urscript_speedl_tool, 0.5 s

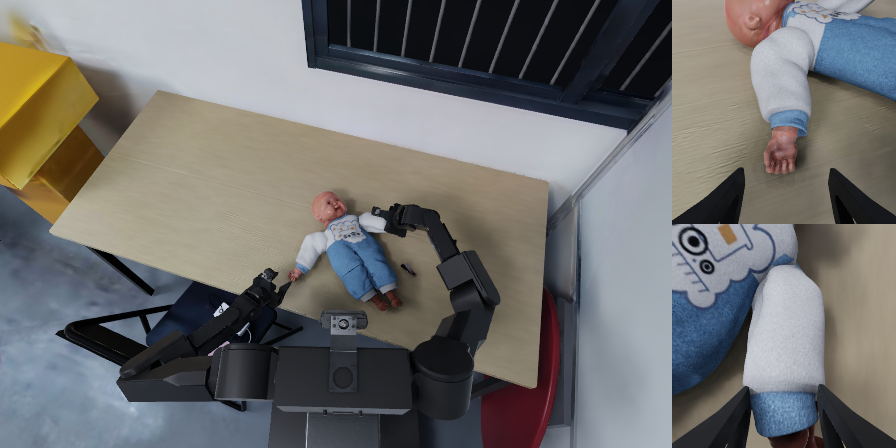R 160 1199 692, -33 86 39, 28 -30 91, 43. L -203 1226 494, 52 47 71, 81 0 -59, 55. Camera 1321, -2 87 50, 100 2 0

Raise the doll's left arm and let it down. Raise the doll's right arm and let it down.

speedl(in_tool([-0.088, -0.055, 0.097, -0.28, 0.50, 0.27]), a=5) # right
rq_move(80) # right
speedl(in_tool([0.000, 0.000, 0.000, 0.00, 0.00, 0.00]), a=5) # left
rq_move(115) # left
